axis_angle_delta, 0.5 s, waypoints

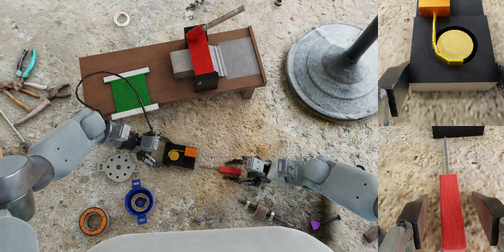R 315 -127 9, 18 80 -57, 98 -22 0, 45. L 374 53 16, -16 -74 -65, -97 22 -2, 70. Camera 104 7 1197, 29 -2 -96, -5 -100 0

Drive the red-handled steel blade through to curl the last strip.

right position: 0.1 0.1 0.2; rotation: 0.85 -0.15 0.51 0.5; gripper: 0.0
left position: -0.5 0.8 -0.7; rotation: 0.93 0.36 0.10 1.3; gripper: 2.9
